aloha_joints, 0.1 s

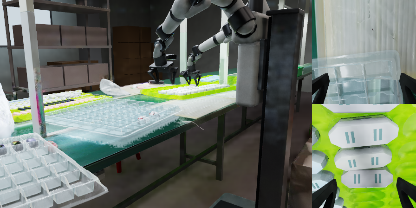R joints -62 31 -67 -38 -9 12 -66, 530 -400 49, -4 -17 -99, 97 -23 0, 74. L joints -55 89 -66 -130 17 21 -54, 330 214 142, 1 -34 -94, -100 -1 0, 89. Camera -451 1287 304, 60 -77 -20, -79 -61 -1
[-0.968, 1.547, -1.155, -2.272, 0.293, 0.358, -0.944, 0.99, -1.087, 0.540, -1.168, -0.663, -0.160, 0.217, -1.160, 0.82]

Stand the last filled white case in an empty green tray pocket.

[-0.968, 1.547, -1.155, -2.272, 0.293, 0.358, -0.944, 1.00, -1.059, 0.514, -1.131, -0.622, -0.192, 0.213, -1.150, 0.81]
